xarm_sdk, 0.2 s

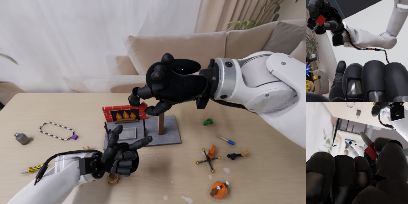R 396 20 359, -31 60 -74, -40 -79 -47, 11, tips -3 -141 197, 12 -156 196, -4 -123 119, -5 -129 104, 21 -117 97. L 378 47 260, 30 -30 91, -22 -94 -25, 66, tips -42 118 205, -16 195 203, -4 127 108, 4 136 94, 15 128 80. Camera 161 -10 622, 70 1 -72, 0 -100 -1
right.set_servo_cartesian([395.7, 19.6, 359.3, -147.3, 29.1, -9.7])
right.set_gripper_position(106)
right.move_thumb(-3.2, -140.7, 196.7)
right.move_index(12.0, -156.4, 196.0)
right.move_middle(-3.8, -123.5, 119.5)
right.move_ring(-4.7, -128.6, 103.8)
right.move_little(20.6, -117.4, 96.5)
left.set_servo_cartesian([378.4, 47.3, 259.6, -15.2, -20.3, 172.4])
left.set_gripper_position(600)
left.move_thumb(-42.2, 117.6, 205.4)
left.move_index(-16.1, 194.7, 203.0)
left.move_middle(-3.9, 127.3, 107.5)
left.move_ring(4.4, 135.9, 94.0)
left.move_little(14.8, 127.9, 80.2)

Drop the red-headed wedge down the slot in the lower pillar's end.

right.set_servo_cartesian([426.1, -27.9, 372.7, -146.0, 39.7, -19.0])
right.set_gripper_position(0)
right.move_thumb(-3.3, -140.7, 196.8)
right.move_ring(-4.8, -128.7, 103.8)
right.move_little(20.5, -117.5, 96.5)
left.set_servo_cartesian([415.3, 64.4, 283.8, -26.8, -12.3, 177.8])
left.set_gripper_position(630)
